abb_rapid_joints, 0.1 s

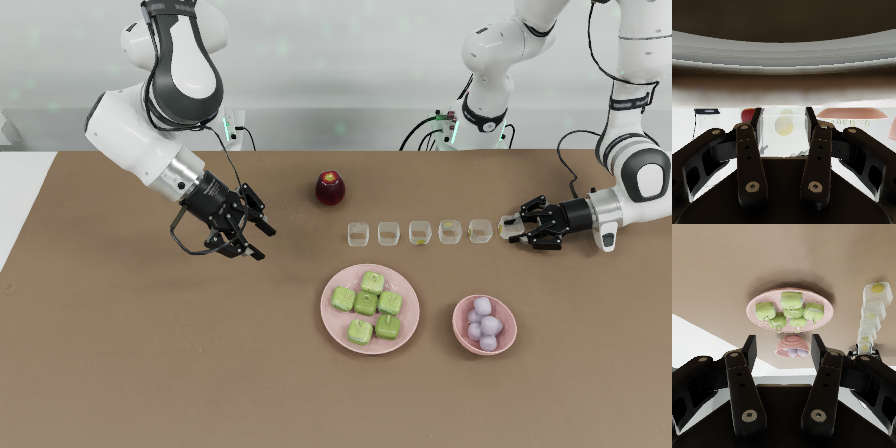R joints 23 0 -11 -128 64 137 75, 567 -166 175, 24 68 -69, -95 31 -3, 54. L joints 21 18 1 -133 -58 99 -26, 430 376 17, 0 -92 -40, 100 -1 1, 44. Camera 1042 -65 880, -59 3 -81, 3 100 2
T_ROB_R: MoveAbsJ [23.4,0.1,-11.2,-127.7,63.8,136.6,74.9], vmax, fine, tool0;
T_ROB_R: g_MoveTo 54.2;
T_ROB_L: MoveAbsJ [20.5,18.3,0.6,-133.2,-57.6,99.4,-25.7], vmax, fine, tool0;
T_ROB_L: g_MoveTo 44.0;

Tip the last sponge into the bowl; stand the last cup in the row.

T_ROB_R: MoveAbsJ [23.2,-1.2,-11.6,-128.9,62.1,135.4,76.9], vmax, fine, tool0;
T_ROB_R: g_MoveTo 54.1;
T_ROB_L: MoveAbsJ [20.4,18.5,0.7,-133.2,-58.1,99.2,-25.6], vmax, fine, tool0;
T_ROB_L: g_MoveTo 20.1;
